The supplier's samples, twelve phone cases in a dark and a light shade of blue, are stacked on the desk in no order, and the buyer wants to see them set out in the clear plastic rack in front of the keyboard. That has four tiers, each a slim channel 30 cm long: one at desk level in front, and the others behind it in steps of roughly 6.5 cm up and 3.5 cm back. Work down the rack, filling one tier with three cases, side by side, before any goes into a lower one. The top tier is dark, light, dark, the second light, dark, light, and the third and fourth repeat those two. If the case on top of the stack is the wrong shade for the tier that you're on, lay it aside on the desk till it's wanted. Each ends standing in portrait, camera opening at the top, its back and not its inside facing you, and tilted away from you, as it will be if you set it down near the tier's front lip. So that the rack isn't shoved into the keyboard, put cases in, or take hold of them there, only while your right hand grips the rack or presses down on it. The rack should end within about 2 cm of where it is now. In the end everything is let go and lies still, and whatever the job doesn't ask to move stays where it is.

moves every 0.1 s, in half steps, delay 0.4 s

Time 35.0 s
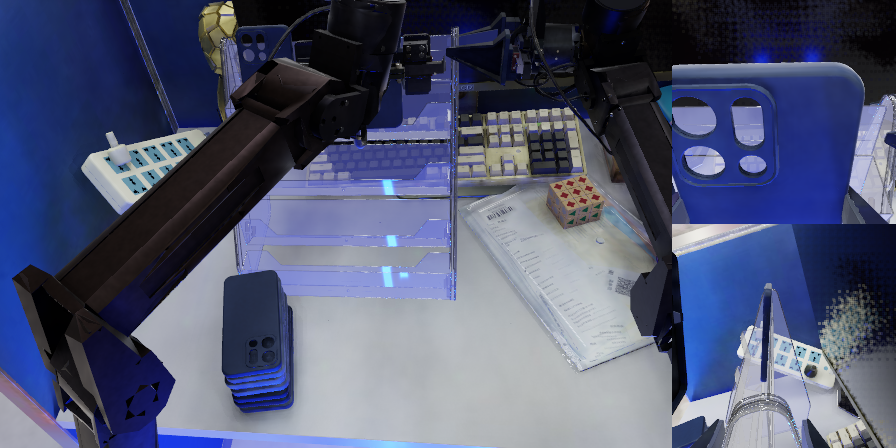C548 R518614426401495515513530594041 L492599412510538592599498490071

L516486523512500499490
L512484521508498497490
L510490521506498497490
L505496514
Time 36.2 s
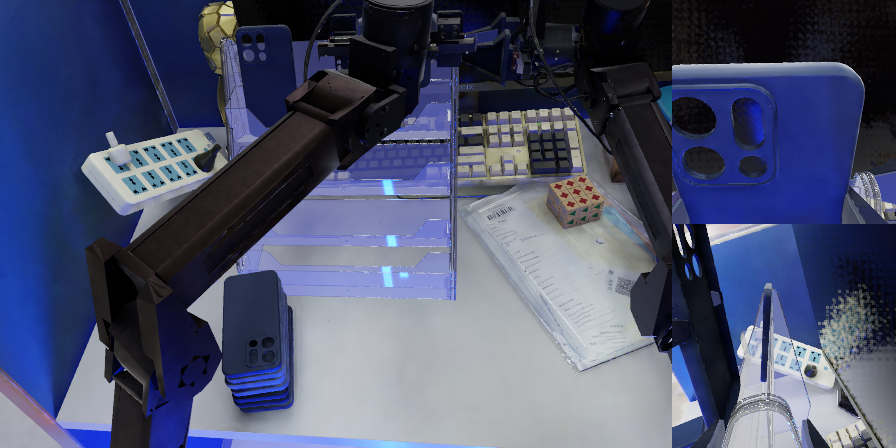C548 R518614426401495515513530594041 L501597424511521597599501488071

L500488502
L500490502
L500490502
L500492502
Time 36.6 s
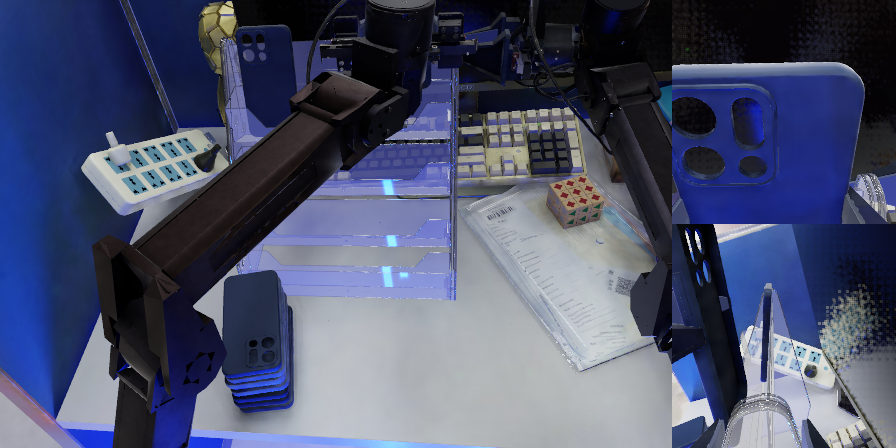C548 R518614426401495515513530594041 L501598425511521597599501488071

L500494502
L500496502
hold
hold
hold
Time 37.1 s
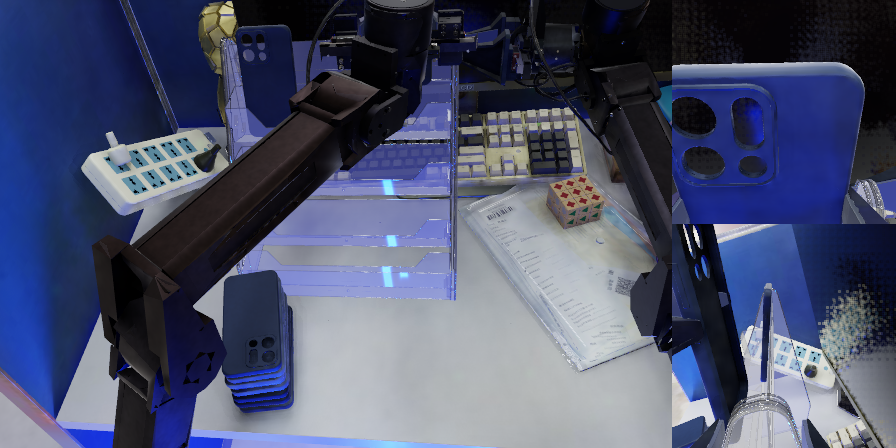C548 R518614426401495515513530594041 L501597425511520597599500488071

hold
hold
hold
L500528502494500501490
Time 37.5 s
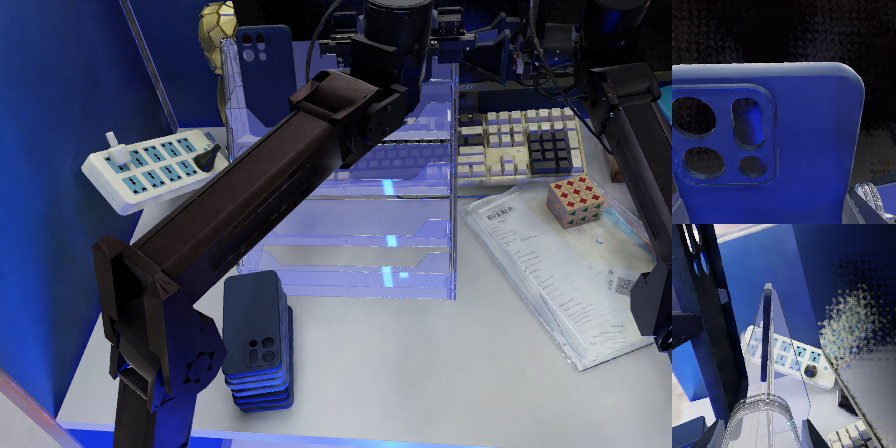C548 R518614426401495515513530594041 L501597425511519597599499488071

L500554504488500501490
L500550502490500501490
L500548502490500499490
L500544502492500499490
L498542502492500499490
L498534502494498499490
L500528502494498499490
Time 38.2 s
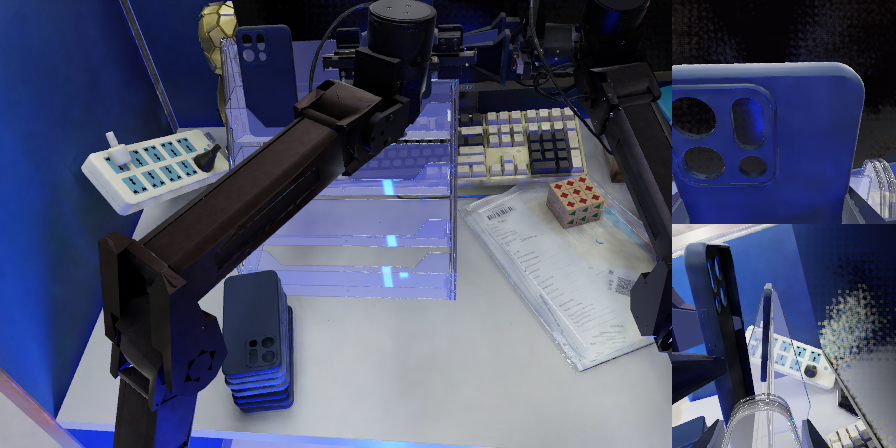C548 R518614426401495515513530594041 L501604426511524596599500488071

L500526502
L498526500494500501490
L498524500
L498520500
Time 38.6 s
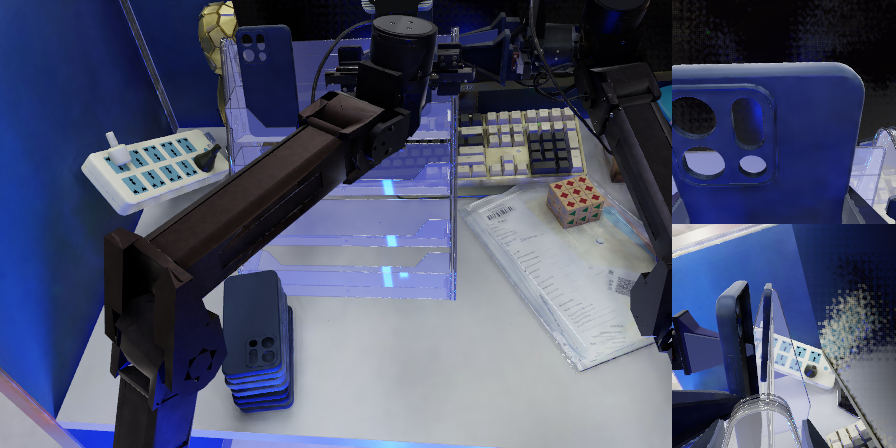C548 R518614426401495515513530594041 L501611426511528595599500488071

L500518500496498498490
L500516502
L500514500
L498508500
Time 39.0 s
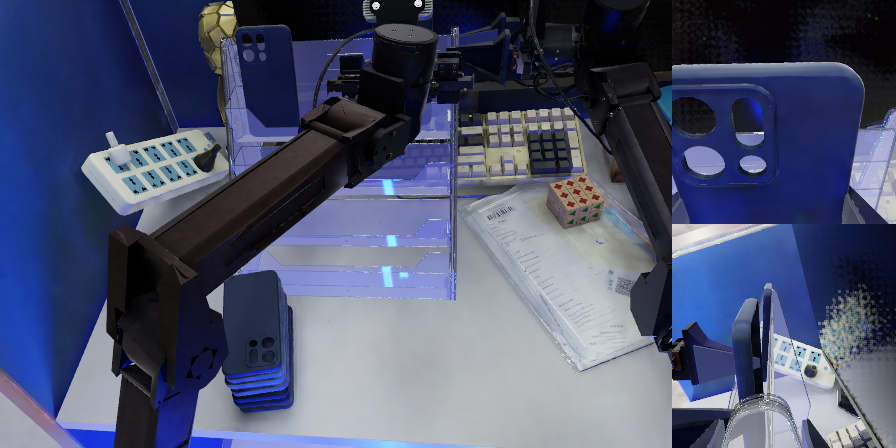C548 R518614426401495515513530594041 L501615427511531594599500488071

L498506498498500500514
L500504498498500500509
L498506500498500500505
L498506498
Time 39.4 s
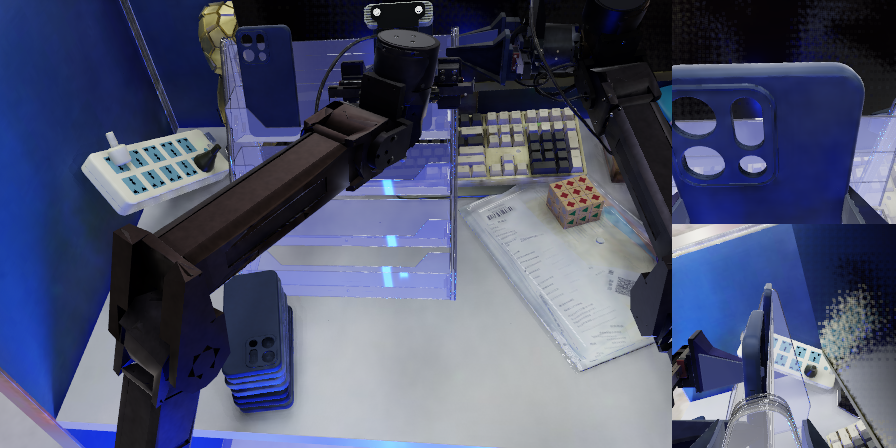C548 R518614426401495515513530594041 L501617427511532594599499488071

L498504498
hold
hold
hold
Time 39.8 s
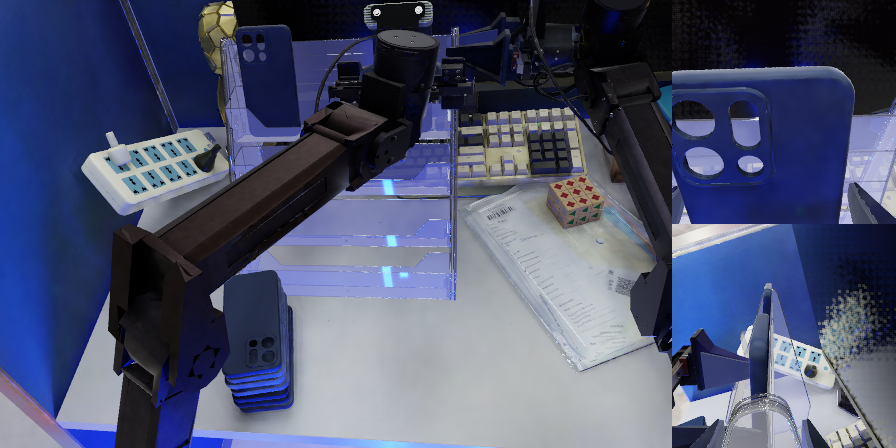C548 R518614426401495515513530594041 L501617427511532594599499488079

hold
hold
L499492486501506506500
L495482472501514510500
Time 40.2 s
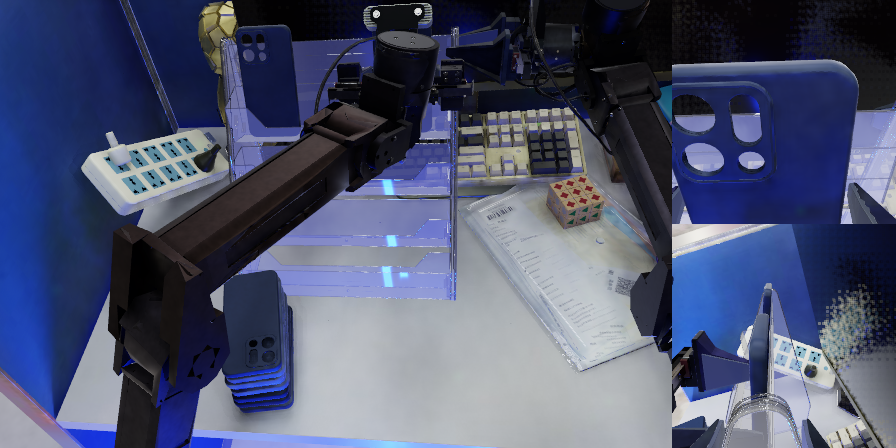C548 R518614426401495515513530594041 L501617427511532594599499488079

L490474455502526518508
L487470445502532522508
L479480444504536526505
L477492446504536526500
L473500448502536526500
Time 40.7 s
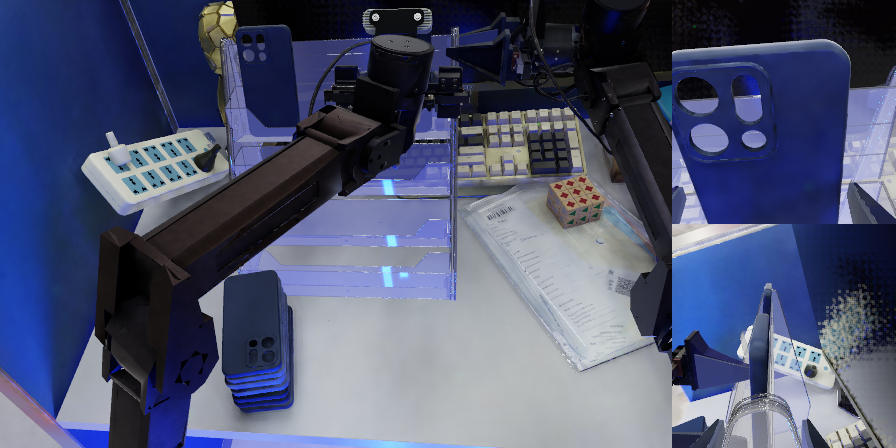C548 R518614426401495515513530594041 L501617423515535593598503483081

L473504448502538526500
L471510449505538528500
L469516451503538528500
L469522453503538528500
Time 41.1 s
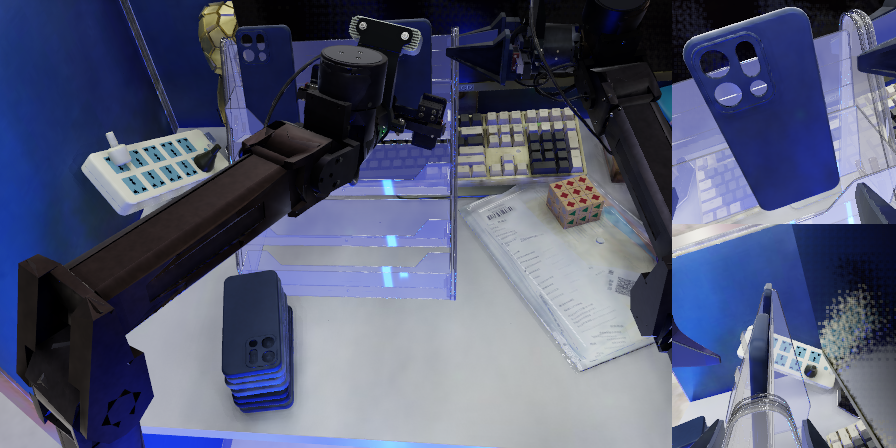C548 R518614426401495515513530594041 L497614413529538588591517462087

L467524453503538528500
L469528453503538528500
L469528453501538528500
L467530453501538528500
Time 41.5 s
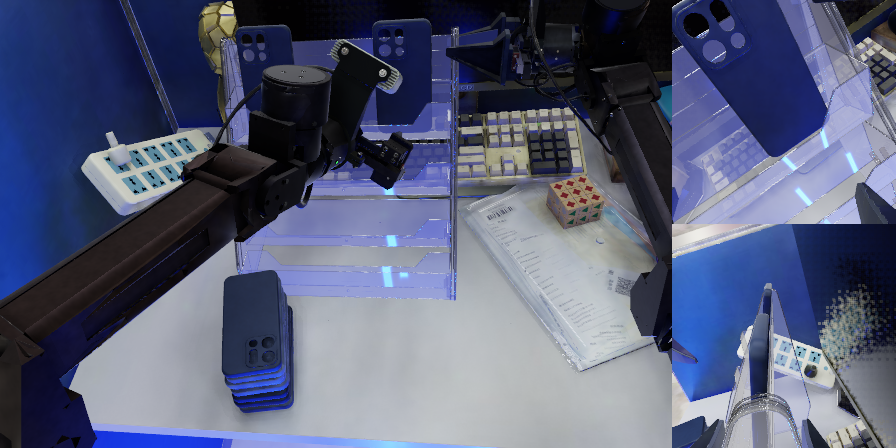C548 R518614426401495515513530594041 L491616403542543580576531443087

L466534455501540528500
L466536455501540528500
L466538455501540528500
L468538455501540528500
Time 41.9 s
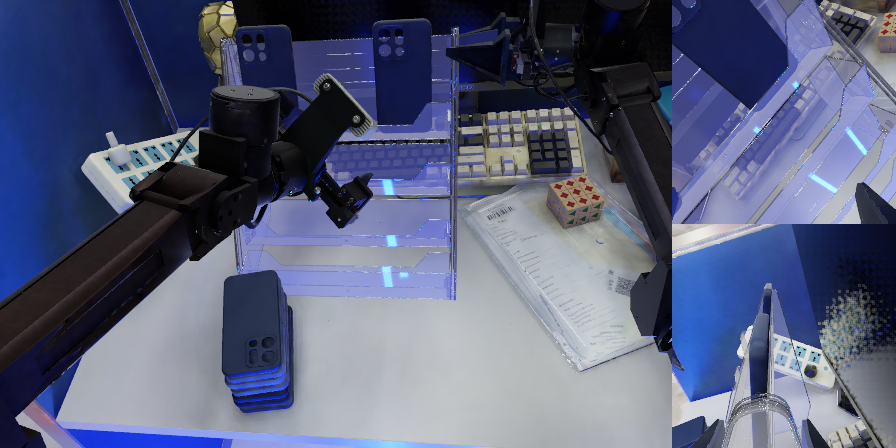C548 R518614426401495515513530594041 L485621395551550570556542429087

L466540455501540528500
L466542455501540528500
L466542455500540526500
L466542457500542526500
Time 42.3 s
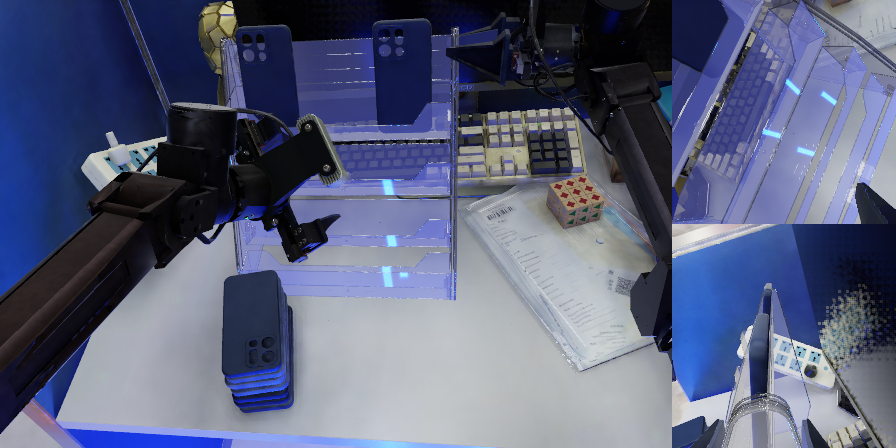C548 R518614426401495515513530594041 L479627387557559558531550419087

L466542457498542526500
L468542459498542526500
L470540463498540526500
L475534468498540524500
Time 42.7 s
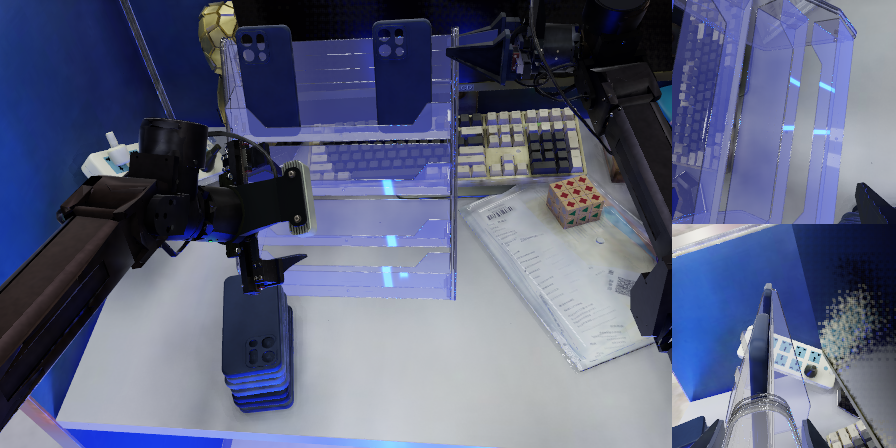C548 R518614426401495515513530594041 L472634379557569545503553415087

L477530470498540524500
L479530474498540526500
L478528476498540526500
L480526478498540526500
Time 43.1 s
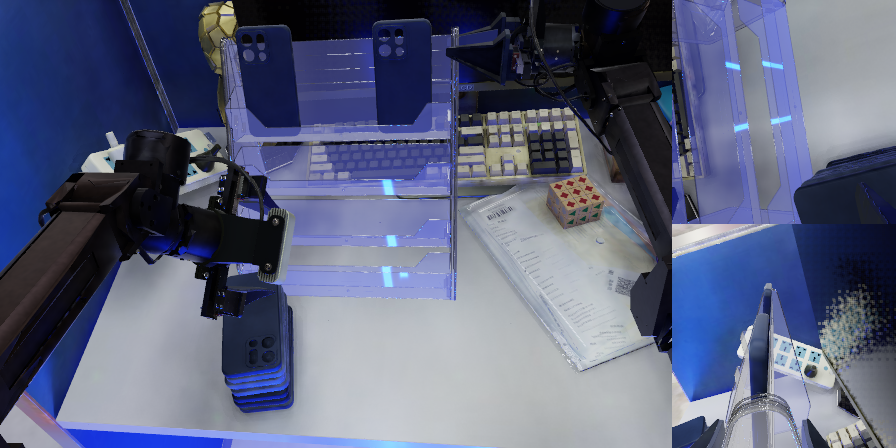C548 R518614426401495515513530594041 L466642371553578532474551418087

L482524480498538526500
L484522481498538526500
L486520481496538526500
L486518483496538526500
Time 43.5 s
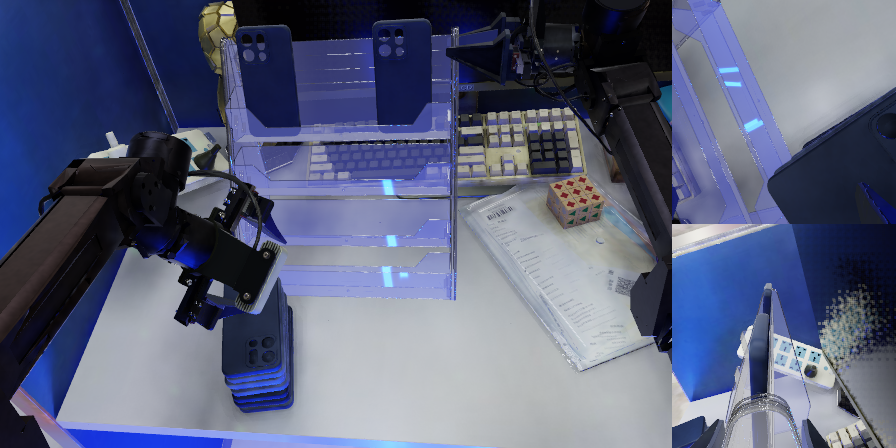C548 R518614426401495515513530594041 L463647366546586520448545427087

L488518483497538528500
L489518485497538528500
L489516485494538527500
L487516485494538527500
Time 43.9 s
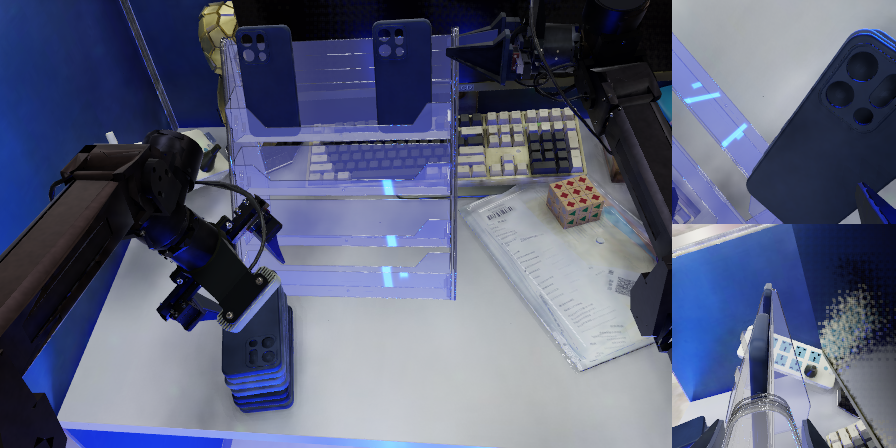C548 R518614426401495515513530594041 L460651363535593512427535441087

L487516485494538527500
L489516487497538528500
L489516487497538528500
L489516487496532524500
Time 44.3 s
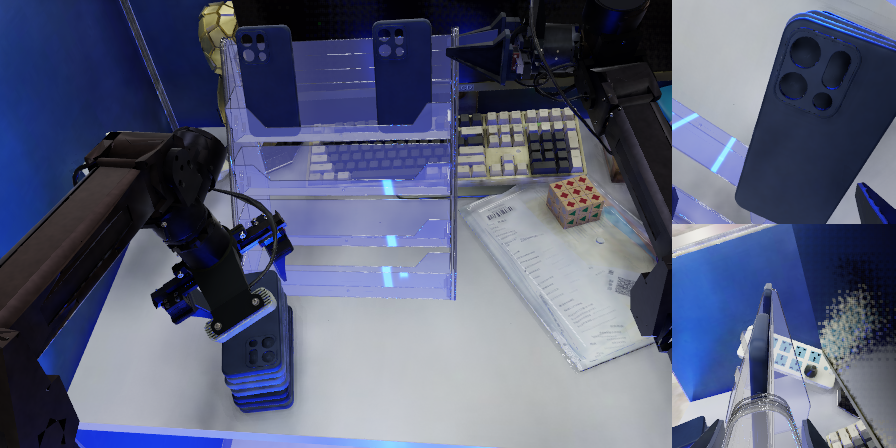C548 R518614426401495515513530594041 L458654361521598506411521460087

L489516489496526518500
L491512491495516511500
L493510491495508507500
L497508490494502505500
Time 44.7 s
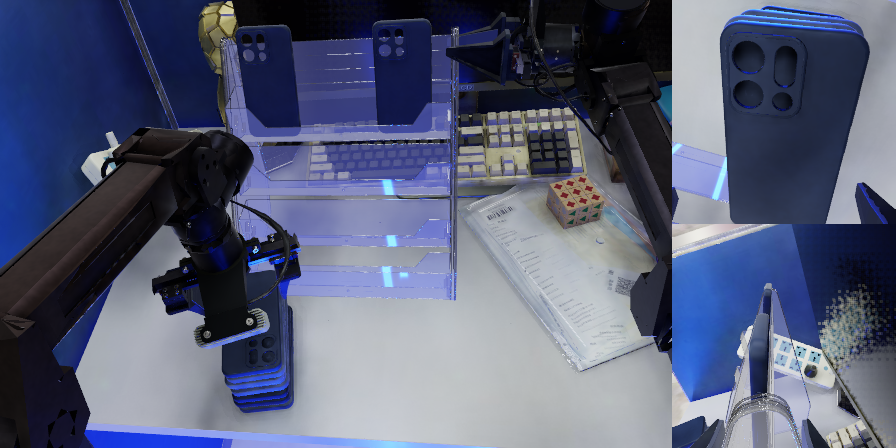C548 R518614426401495515513530594041 L456657359505600504402506481087

L497506492494502503500
L497506492494502503500
L497506492494502503500
L499504494
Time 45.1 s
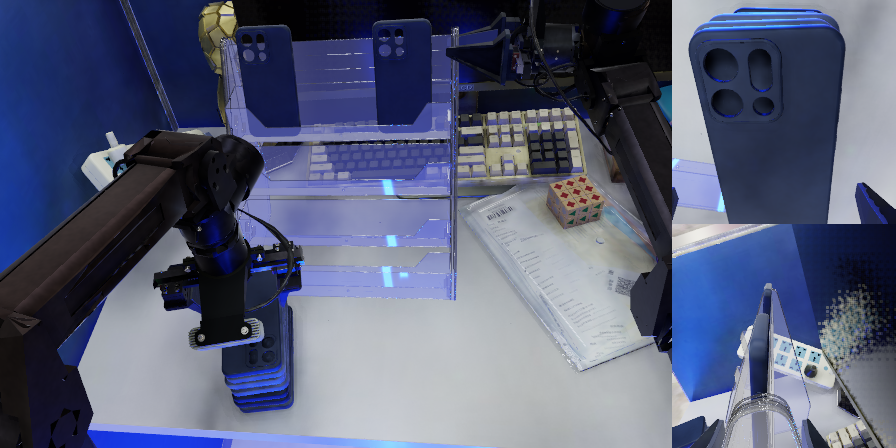C548 R518614426401495515513530594041 L455659358500600504401500489087

L500502496
hold
hold
hold
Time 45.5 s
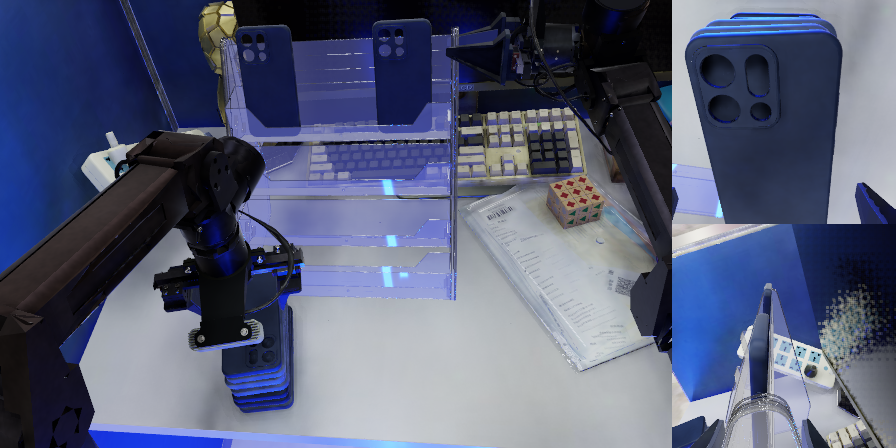C548 R518614426401495515513530594041 L455659357499600502401500490087

hold
L499510494500498500500
L501520488
L501518490500496500500
L502512500
L500514502
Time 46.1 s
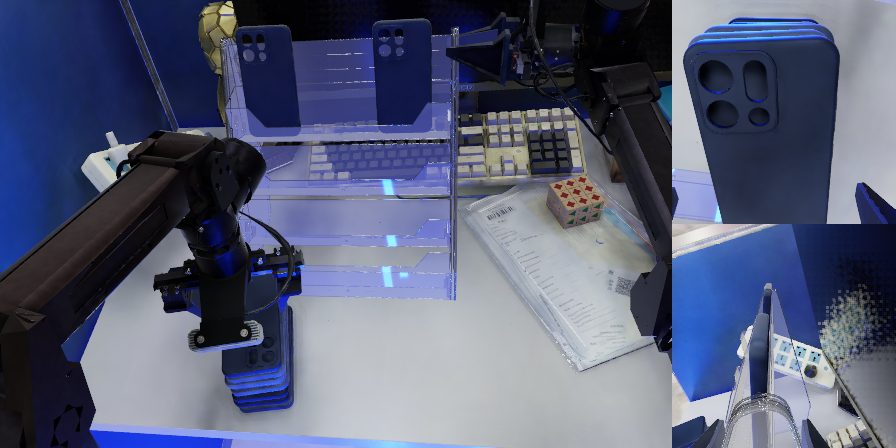C548 R518614426401495515513530594041 L454660357499600501400499490087

L500514502
L500514502
L500514502
L500512502
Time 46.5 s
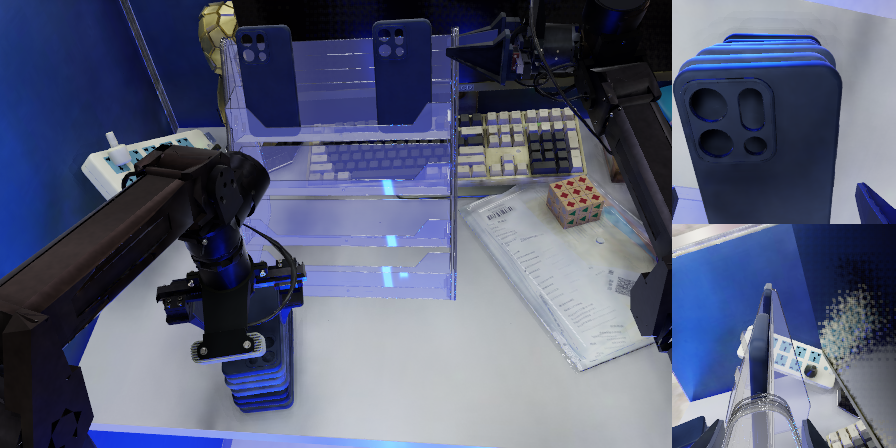C548 R518614426401495515513530594041 L454663355498600499401498490087

L502510502
L502506502
hold
L500502502502498498471
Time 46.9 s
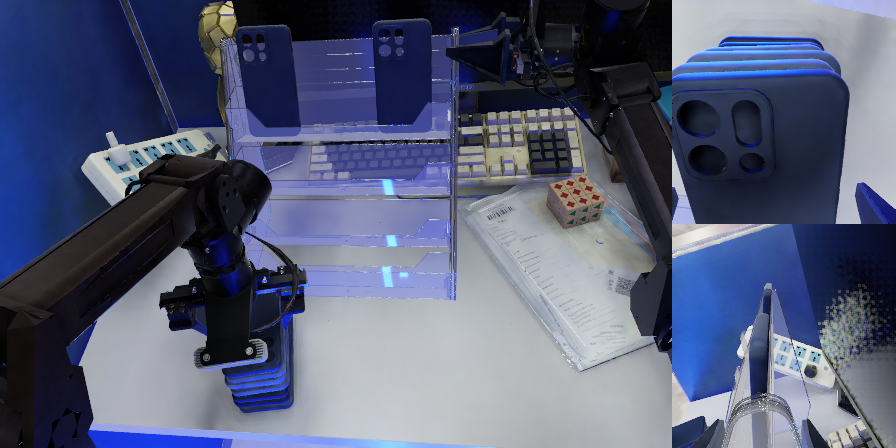C548 R518614426401495515513530594041 L454666355498600499401498490087

L500502500502498498471
L500500500502498500483
L500498500502500500488
L500498500500500500488
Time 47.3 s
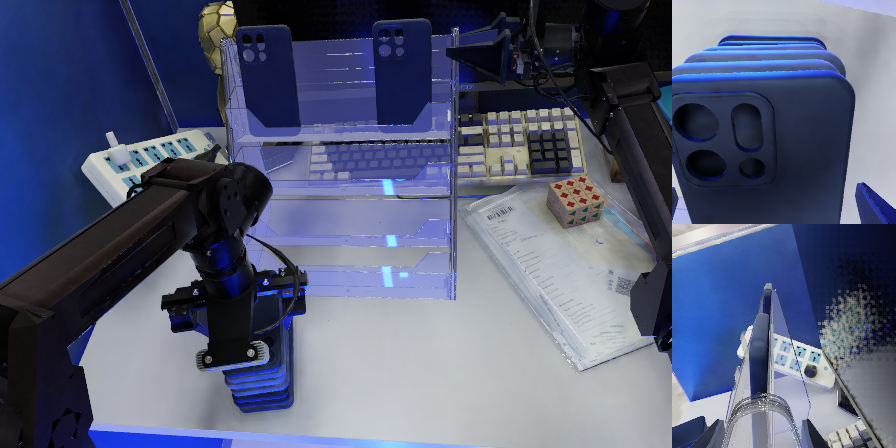C548 R518614426401495515513530594041 L455667355498600500401498489081

L500500500500500500488
hold
L498492502500492500490
L496484502500482500490
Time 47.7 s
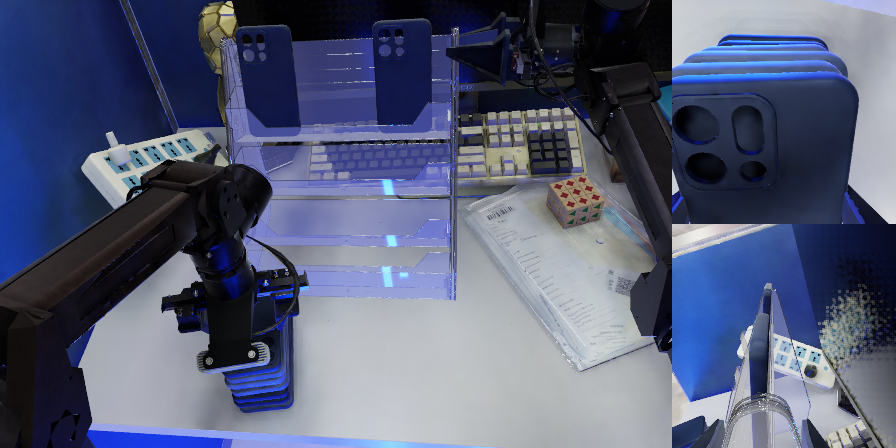C548 R518614426401495515513530594041 L455667355499600501401499489071

L490478503500470500490
L482476502498460500490
L476476504498456500490
L474480504500454500490
L472484505500454500490
L473484507500454500490
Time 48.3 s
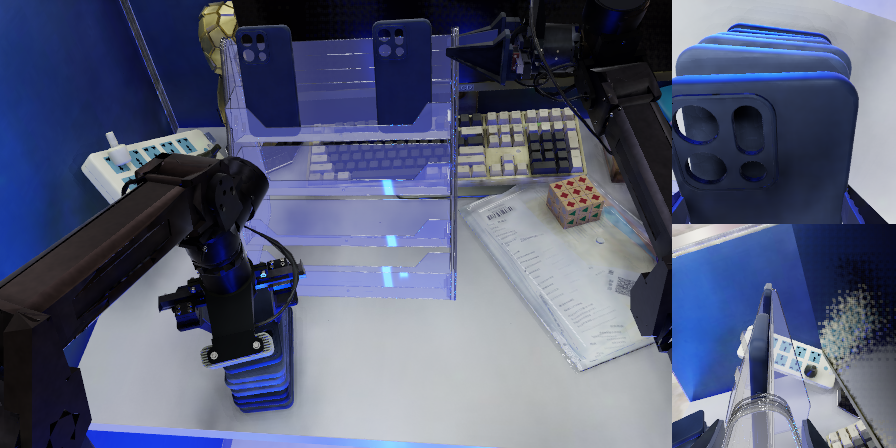C548 R518614426401495515513530594041 L454664356499600501403499476071

L473486507498456500490
L473490507498456500490
L471494507498456500490
L471496507498454500490
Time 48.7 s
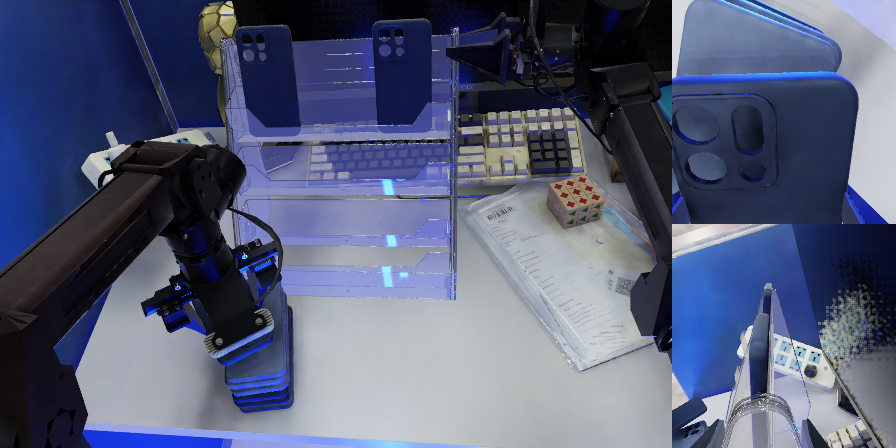C548 R518614426401495515513530594041 L450661359498600501413499450071

L471498509498454500490
L471500509498456500490
L471502509498456500490
L471502507498456500490
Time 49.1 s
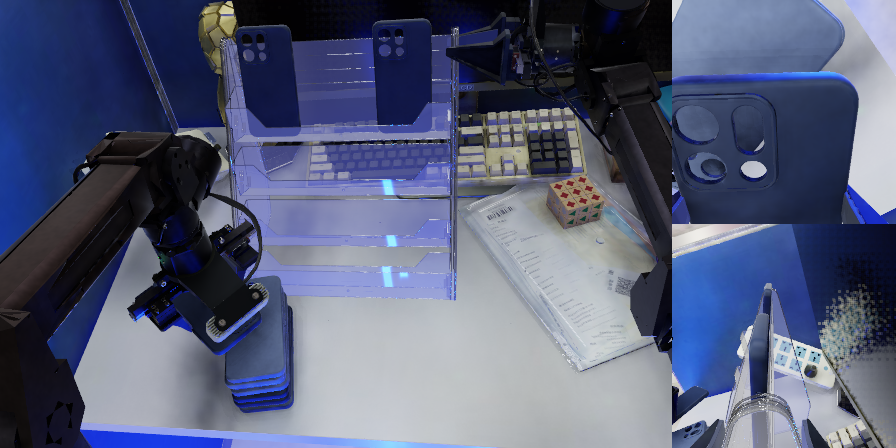C548 R518614426401495515513530594041 L444659362498600501430499428071

L471504509500454500490
L471506509500454500490
L471508509500456500490
L471510511500456500490
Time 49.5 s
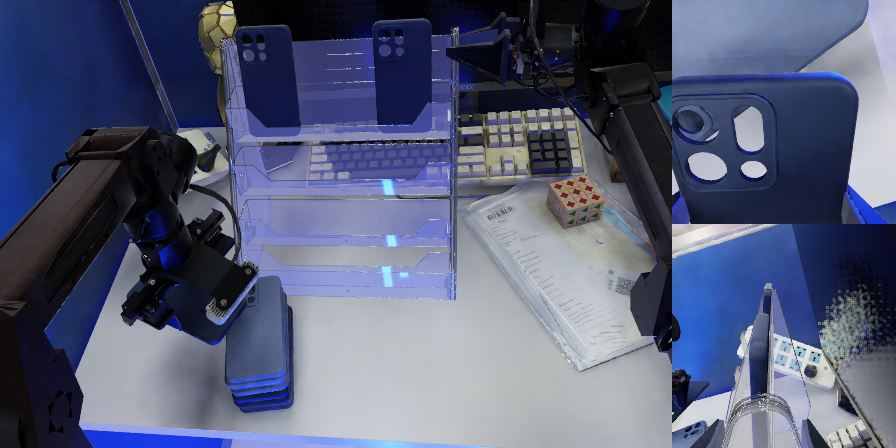C548 R518614426401495515513530594041 L438659365498600500453499412071

L473512513500456500490
L473516513500454500490
L475516512500454500490
L475518512500454500490
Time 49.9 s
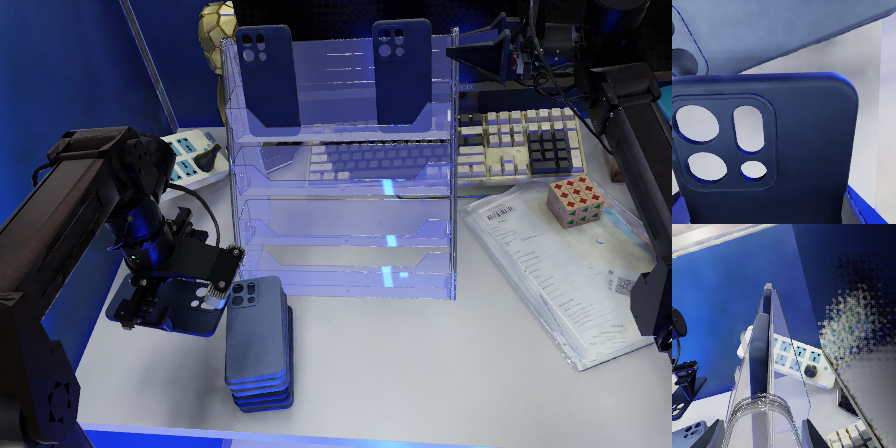C548 R518614426401495515513530594041 L432660367498600498479498402071

L477522510500456500490
L477524508500456500490
L479524508500454500490
L479526508500454500490
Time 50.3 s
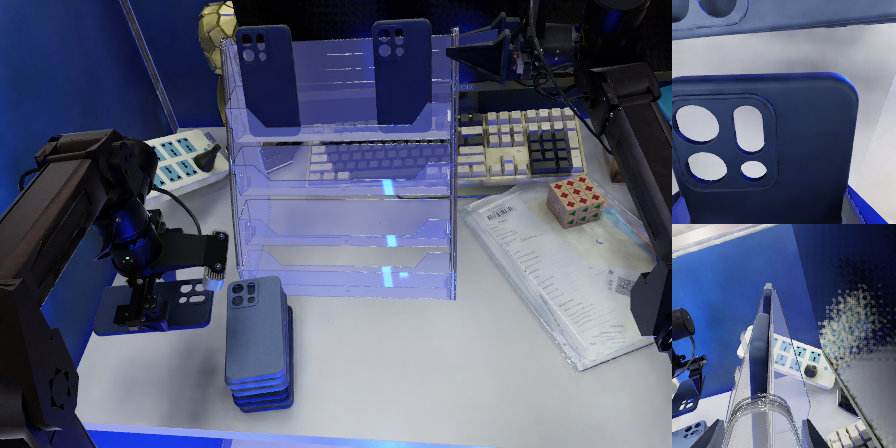C548 R518614426401495515513530594041 L426662370498600498507498400071

L481528510502454500490
L483530508502454500490
L485530509502454500490
L487530507500454498490
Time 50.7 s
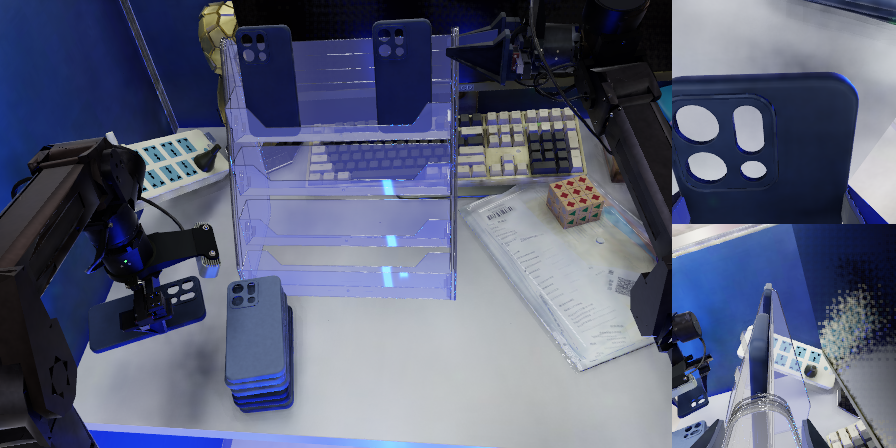C548 R518614426401495515513530594041 L421666372499600497534498406071

L487530507500456498490
L489532507500456500490
L493532507502454500490
L493532507502454500490
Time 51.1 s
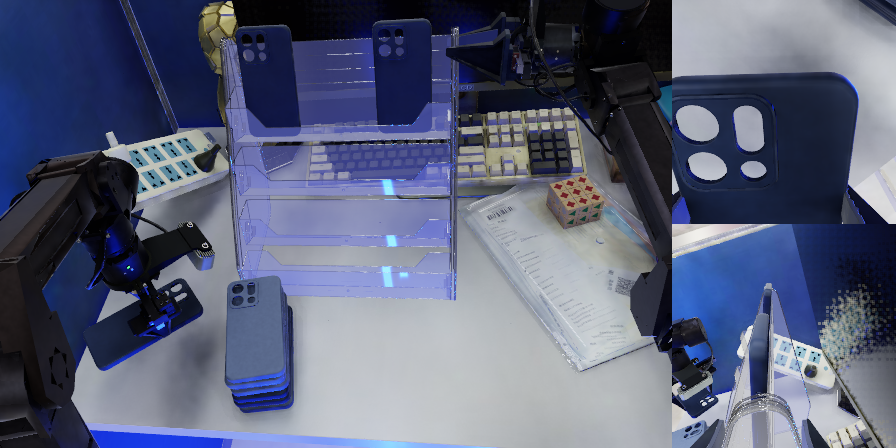C548 R518614426401495515513530594041 L416671373499600497559498419071

L492530505502454500490
L492530505500454500490
L495526507500454500490
L496524504500454500490
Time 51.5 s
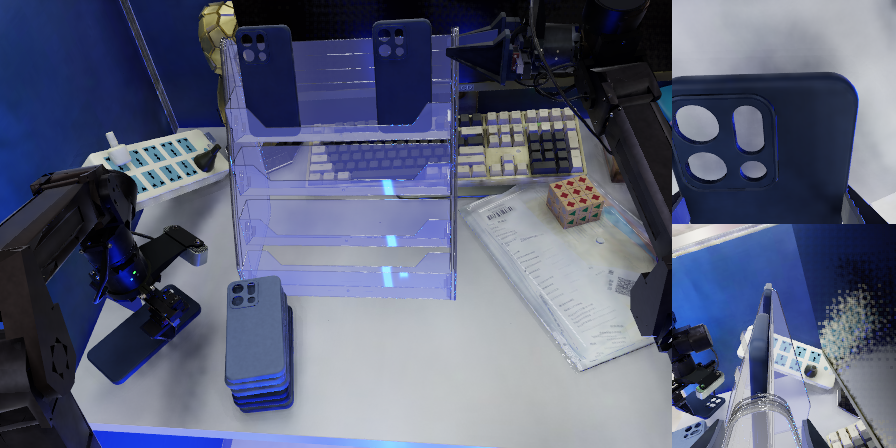C548 R518614426401495515513530594041 L413677374500600497579498439071

L496522502502454500490
L496520502502454500490
L496520504502454500490
L498520504500454500490
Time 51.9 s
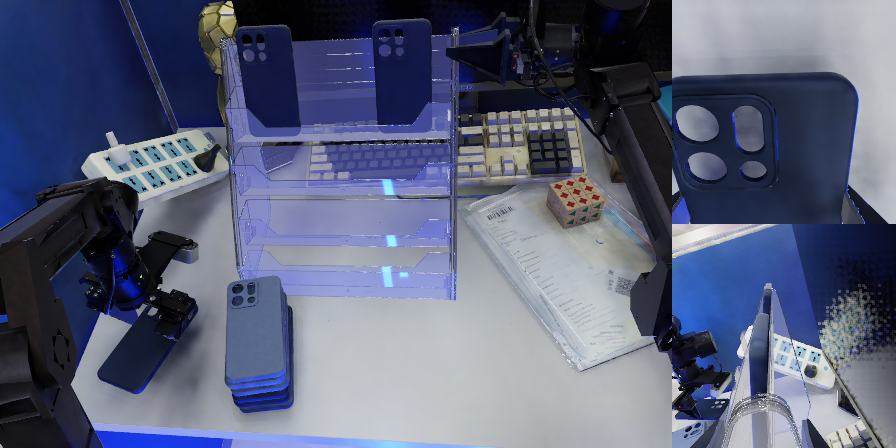C548 R518614426401495515513530594041 L411682374500600496593498463071

L498518504500460498490
L498518502500468498490
L498518502500482500490
L500518502500492500490
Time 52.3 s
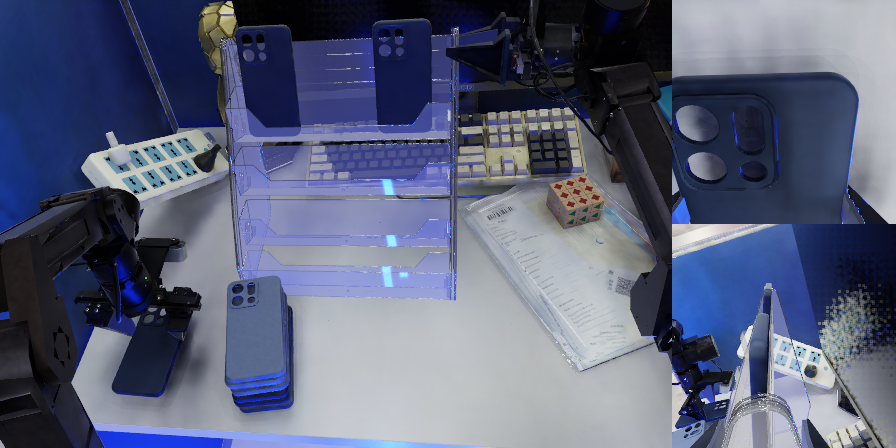C548 R518614426401495515513530594041 L409685373501600497599499490071

L500518502
L500518502
L500514502
L500508502
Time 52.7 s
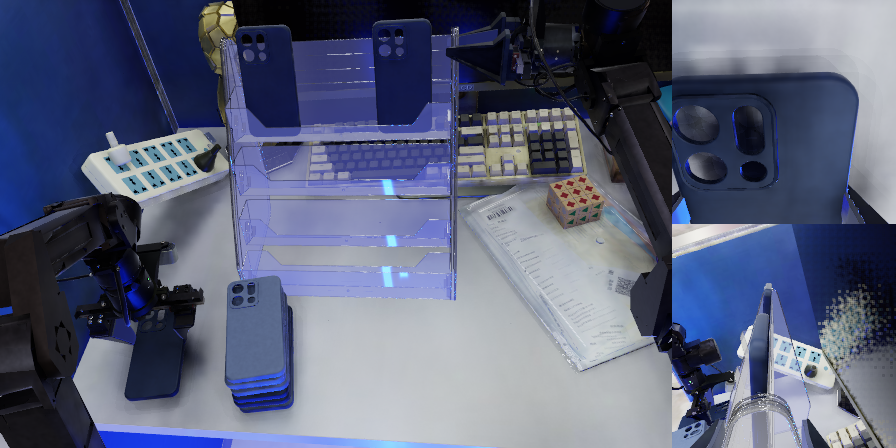C548 R518614426401495515513530594041 L408688373502600497600498507071

L500506502500500500518
L500504502500500500518
L500504502500500500512
hold
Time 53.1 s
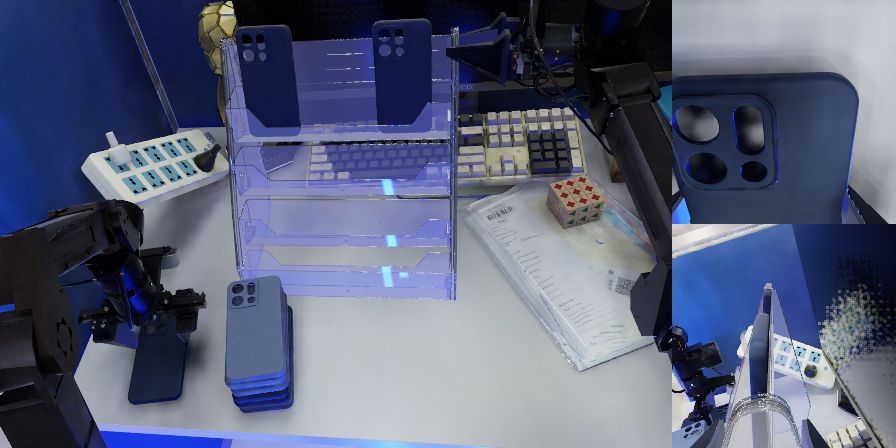C548 R518614426401495515513530594041 L408690372502600497600499507071

hold
hold
hold
L502474500
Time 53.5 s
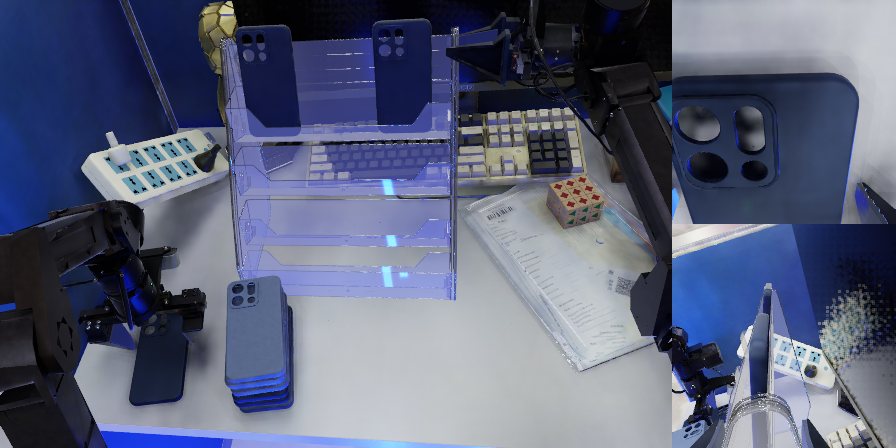C548 R518614426401495515513530594041 L408690373502600497600499507087

L504446500
L514416497
L524400494500498500500
L541402488
L553410485
L571426483
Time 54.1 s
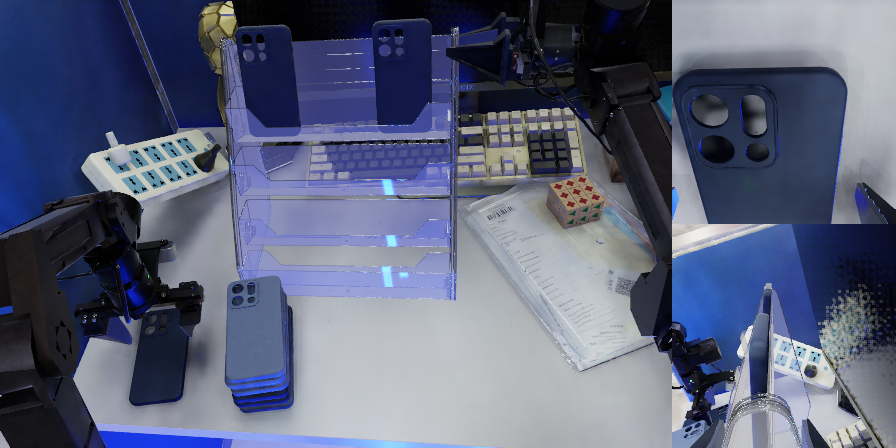C548 R518614426401495515513530594041 L409685373502600497600499507087

L581436482498496500500
L577456483
L569468485498494500500
L557482489
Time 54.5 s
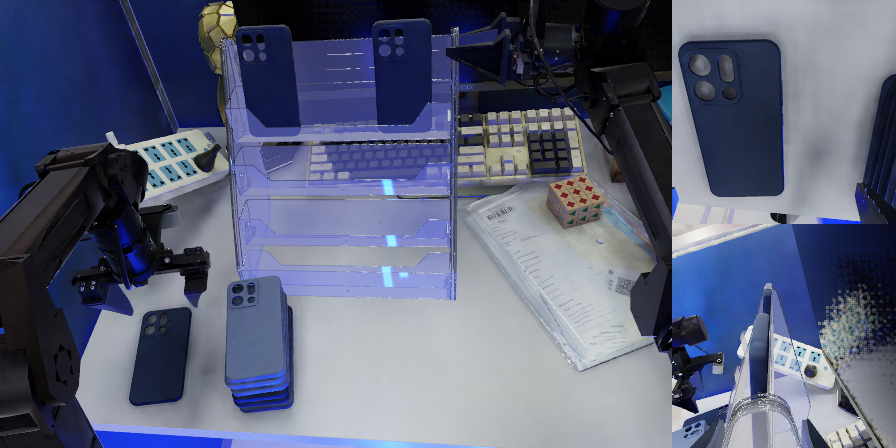C548 R518614426401495515513530594041 L417667373502600498600498507087

L549488491
L539496492
L533498493500496500500
L528500495
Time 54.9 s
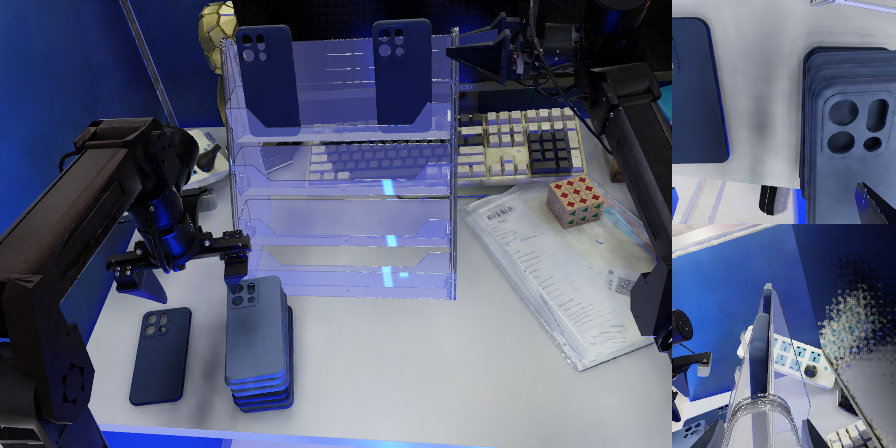C548 R518614426401495515513530594041 L432660371502600497600498508087

L526502496
L514502499
L512504499
L512506499
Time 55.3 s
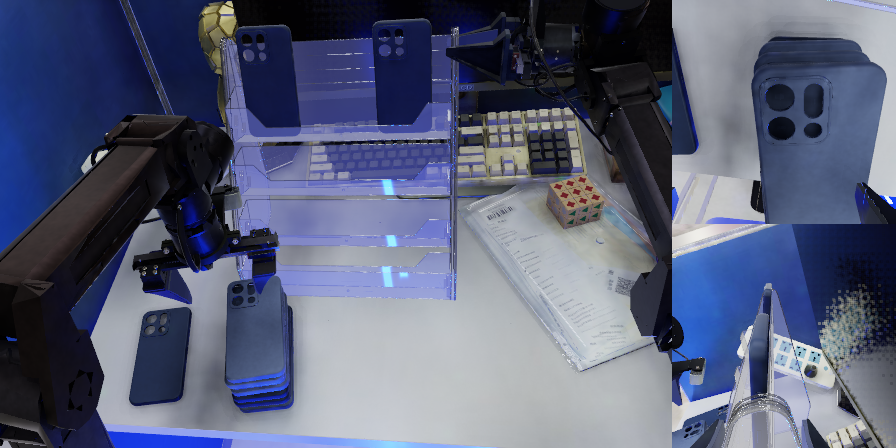C548 R518614426401495515513530594041 L440659369502600497600498509087

L514506499500498500500
L512508499
L510510499
L510512499
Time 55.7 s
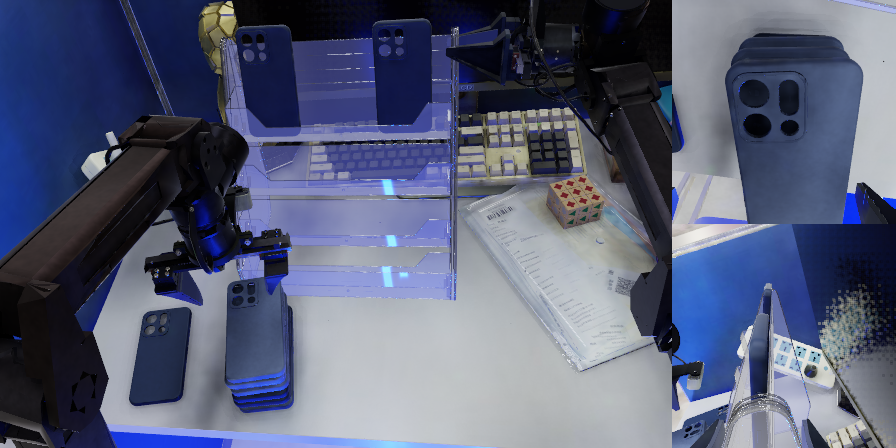C548 R518614426401495515513530594041 L443660369502600497599498510087

L506508499
hold
hold
hold
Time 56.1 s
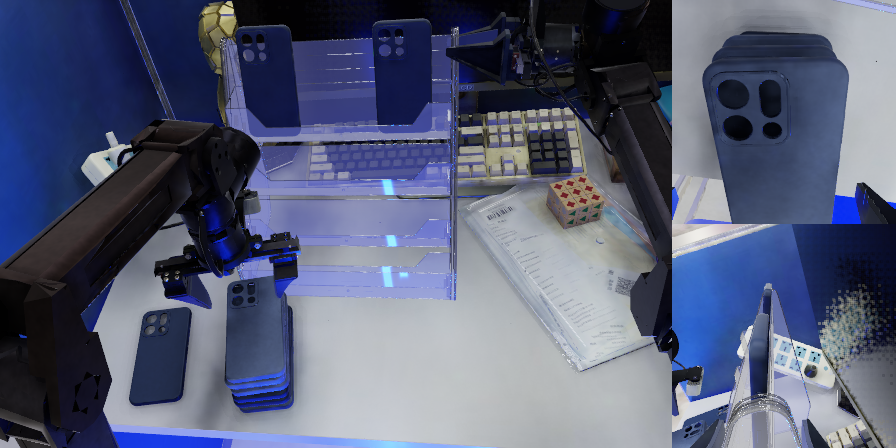C548 R518614426401495515513530594041 L446662369502600497599498511087

hold
L502510496
L503520494
L504514496
L504510502
L502510502
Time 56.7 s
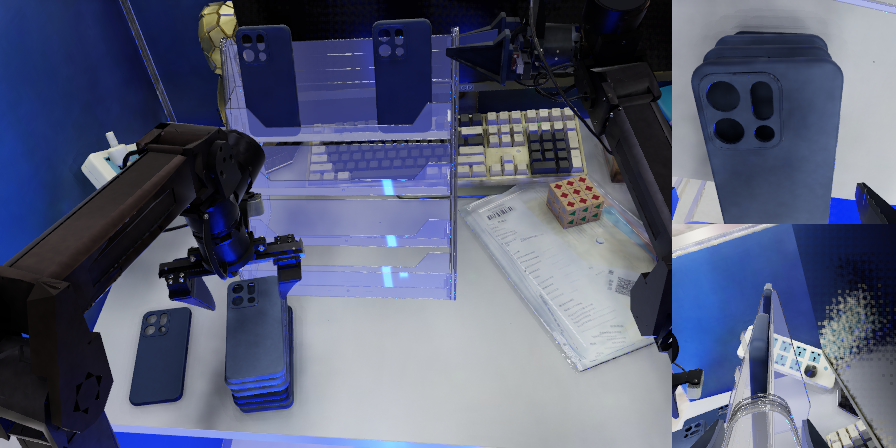C548 R518614426401495515513530594041 L446663368502600497599498511087

L500512502
L500512502
L500512502
L500510502
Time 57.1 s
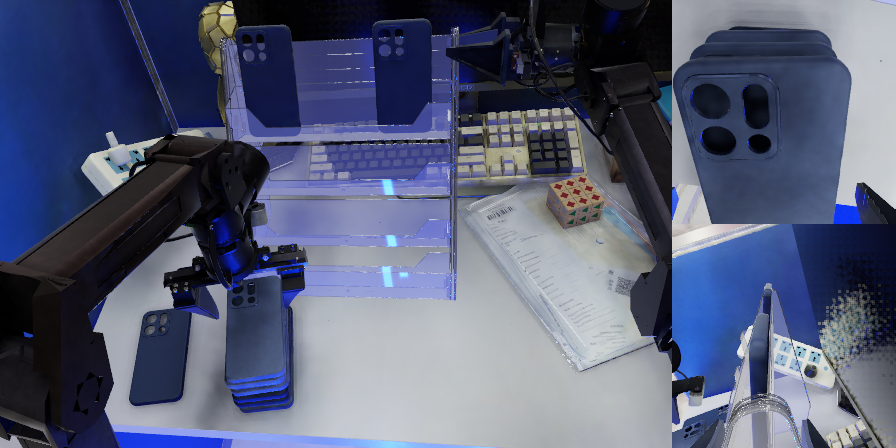C548 R518614426401495515513530594041 L447666367502600496599499511087

L500508502
L500504500
hold
L500500500500498500471
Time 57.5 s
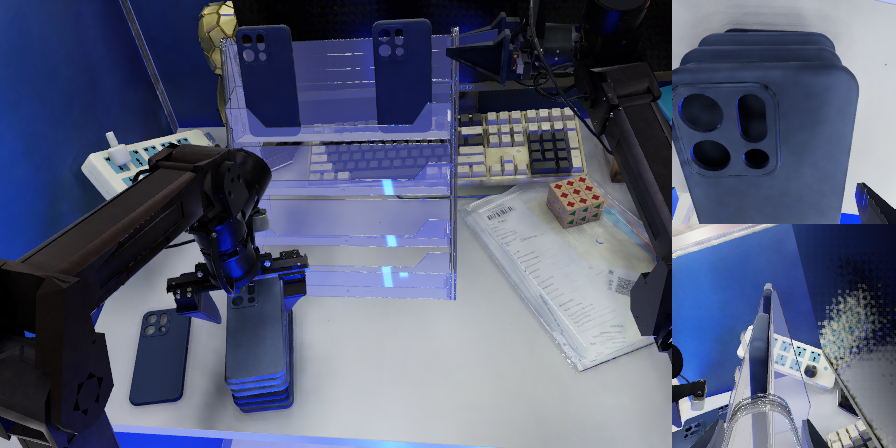C548 R518614426401495515513530594041 L447668367502600497599498511087

L500500502500498500471
L500500502500500500483
L500500500500500500488
L500500500500500500488
